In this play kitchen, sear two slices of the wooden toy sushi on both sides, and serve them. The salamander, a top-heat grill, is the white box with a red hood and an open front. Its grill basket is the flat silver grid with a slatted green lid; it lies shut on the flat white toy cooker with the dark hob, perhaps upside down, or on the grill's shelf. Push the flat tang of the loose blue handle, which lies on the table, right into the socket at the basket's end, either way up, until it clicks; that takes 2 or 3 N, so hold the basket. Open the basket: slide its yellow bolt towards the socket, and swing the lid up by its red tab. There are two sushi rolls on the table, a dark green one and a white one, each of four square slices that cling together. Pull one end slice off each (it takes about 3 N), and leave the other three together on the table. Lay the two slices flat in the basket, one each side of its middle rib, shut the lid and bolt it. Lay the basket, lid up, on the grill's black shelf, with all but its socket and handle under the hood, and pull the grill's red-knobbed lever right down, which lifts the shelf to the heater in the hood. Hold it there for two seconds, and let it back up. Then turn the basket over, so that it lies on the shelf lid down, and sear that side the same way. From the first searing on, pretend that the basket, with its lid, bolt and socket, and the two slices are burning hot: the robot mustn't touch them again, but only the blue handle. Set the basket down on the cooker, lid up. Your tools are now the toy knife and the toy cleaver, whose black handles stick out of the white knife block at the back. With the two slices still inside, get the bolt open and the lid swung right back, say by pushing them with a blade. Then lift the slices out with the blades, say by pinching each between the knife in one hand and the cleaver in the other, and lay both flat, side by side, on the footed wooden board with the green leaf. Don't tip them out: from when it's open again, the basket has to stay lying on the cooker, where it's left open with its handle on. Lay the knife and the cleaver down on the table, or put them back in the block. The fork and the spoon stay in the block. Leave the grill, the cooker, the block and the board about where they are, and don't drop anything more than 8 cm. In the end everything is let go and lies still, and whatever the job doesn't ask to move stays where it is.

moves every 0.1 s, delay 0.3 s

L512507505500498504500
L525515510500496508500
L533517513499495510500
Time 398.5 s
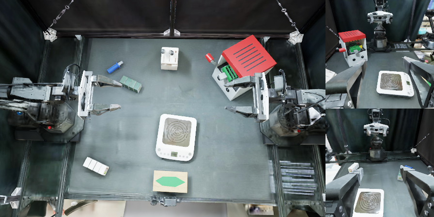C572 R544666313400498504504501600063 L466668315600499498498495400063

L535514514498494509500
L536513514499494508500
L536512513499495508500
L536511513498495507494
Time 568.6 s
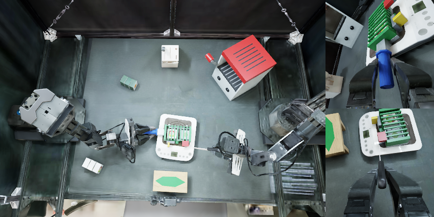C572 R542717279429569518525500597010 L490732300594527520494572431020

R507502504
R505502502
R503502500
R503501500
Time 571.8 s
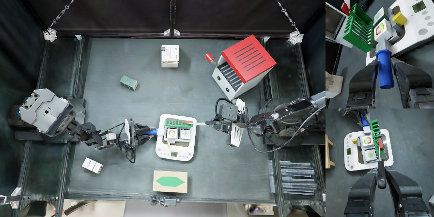C572 R538699301431570517523500597010 L490732300594527520494572431020

R499504511
R499501504
R498500484501497502492
R498501470505493503492
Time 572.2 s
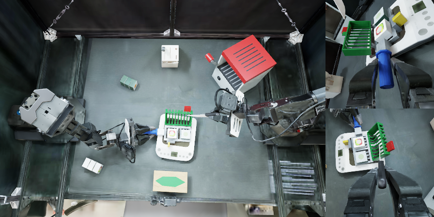C572 R538700308431570517524500597010 L490732300594527520494572431020

R498507459507489503492
R498513462507489502492
R498514472506492502492
R498515479505494501492
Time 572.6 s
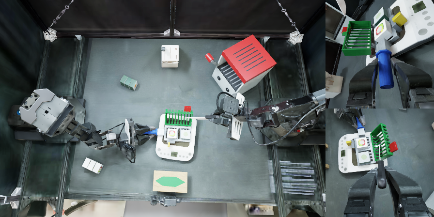C572 R538700303428568516520498598010 L490732300594527520494572431020

R498515482504495501492
R499514486503496501492
R500512488503496500492
R500511490503497500492
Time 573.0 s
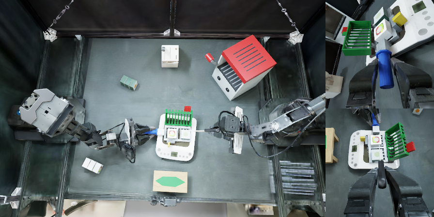C572 R538704293425565514512493599010 L490732300594527520494572431020

R499510490
R499509491
R499509492502498500492
R500508493
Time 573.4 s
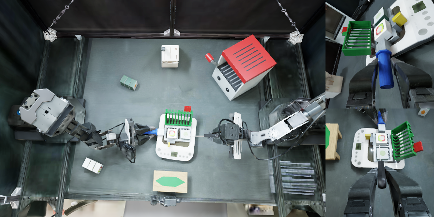C572 R537707289424563513508490599010 L490732300594527520494572431020

R500507494
R500506496
R500504497
R500503498
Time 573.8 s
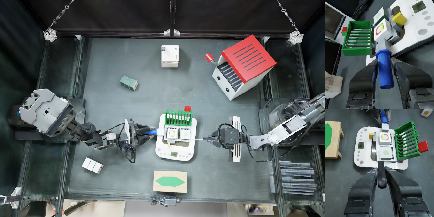C572 R537709287423563512506488599010 L490732300594527520494572431020

R500504499
R500503498
R500503498
R500502498
hold
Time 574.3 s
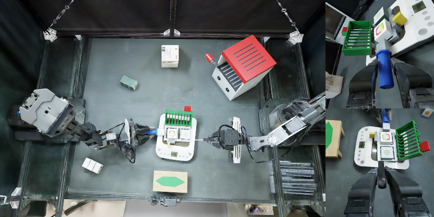C572 R537710287423563512506488599010 L490732300594527520494572431020

hold
hold
hold
hold
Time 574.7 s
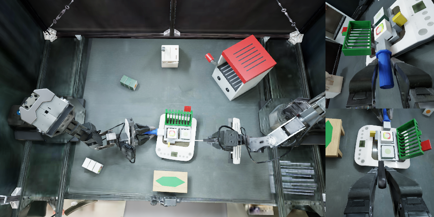C572 R537711286423563512506488599010 L490732300594527520494572431020

hold
hold
L500500499500500500528
L500500500500500500528
L500500501500500500522
L500500501500500500505
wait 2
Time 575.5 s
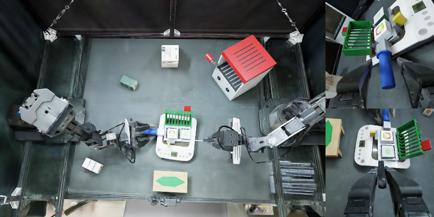C572 R537711286423563512506488599010 L490732300594527520494572431044

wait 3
L496490490
L492480481
L492466477
L494456481
L500465500486501500500
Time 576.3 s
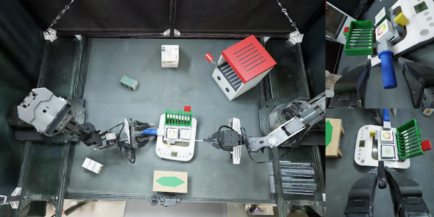C572 R537711286423563512506488599010 L489730300594527521495572431046

L504480514474502501500
L506490528469498503500
L506493532468496504500
L505493530469494505500
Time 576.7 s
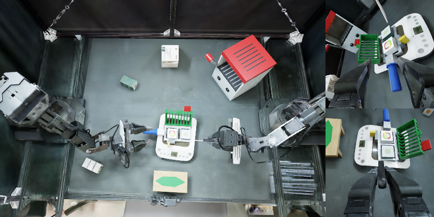C572 R537711286423563512506488599010 L488717295594529516493565425046

L506493531470492506500
L507492533472490507495
L509488536472487508495
L511486539473486510495
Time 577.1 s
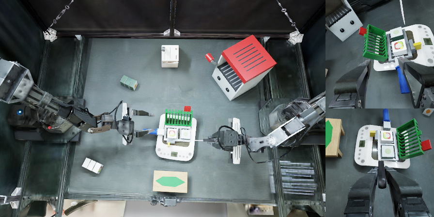C572 R537711286423563512506488599010 L489715306592538509498529404046

L512485540474485511500
L512485543474485512500
L513483543473485512500
L513482543473485512500
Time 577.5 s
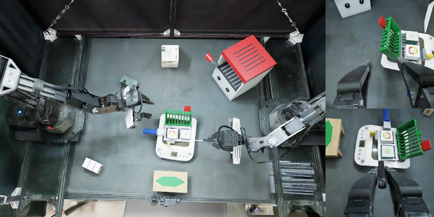C572 R537711286423563512506488599010 L491712320585552509515494401041

L512485543474486512500
L511487541475486513494
L511487540474485514494
L510486539478484516495
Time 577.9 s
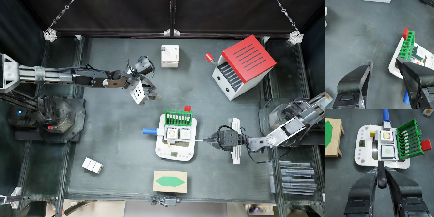C572 R537711286423563512506488599010 L494708335574567505537465414040

L510487539481483518500
L509487538489481520500
L508487538496480522500
L508487536504479523500
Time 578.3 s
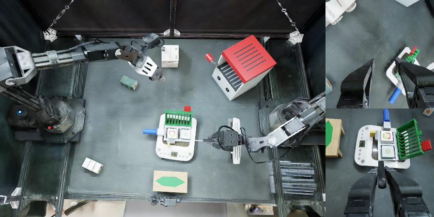C572 R537711286423563512506488599010 L496704348560580497562451439034

L507488534509479523500
L508488530514480521500
L508486529517480519500
L507486529519479516495
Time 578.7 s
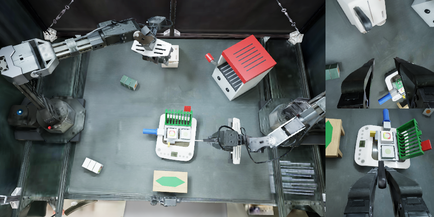C572 R537711286423563512506488599010 L498701362536593506588469465033

L506486528520478515495
L504489518514487509500
L503491508508495504500
L502493502503500501500
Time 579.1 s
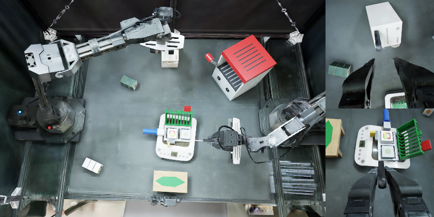C572 R537711286423563512506488599010 L499699372508595530599495489030

L502494501
L503494500
L503495500
L502496499
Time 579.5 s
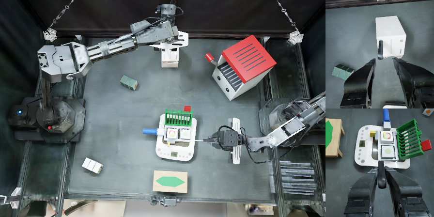C572 R537711286423563512506488599010 L500697376499592538600502497029

L502497499
hold
hold
hold
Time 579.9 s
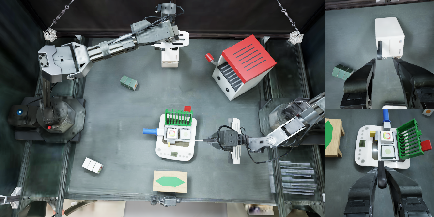C572 R537711286423563512506488599010 L500696376500592539600502497029

hold
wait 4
L496504500501499500510
L492509500500498500510
L492507500500498500506
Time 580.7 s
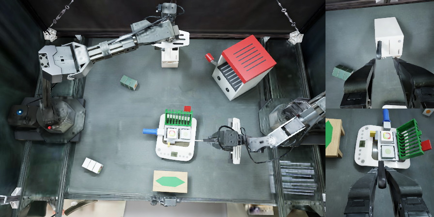C572 R537711286423563512506488599010 L500696376500592539600502496029

L494500500
L496501502
L497505505
L497509507
